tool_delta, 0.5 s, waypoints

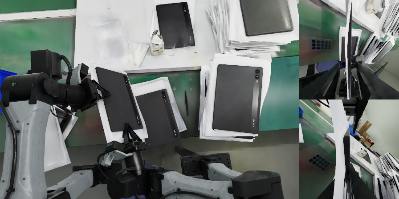R -79 592 24, -27 17 95, 75 -59 32, 7. L -154 553 122, 54 83 13, 77 -55 33, 41. Camera 766, 0 98 20, 100 0 0

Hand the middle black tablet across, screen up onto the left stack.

R503503499498500502493 L502506518498505502499
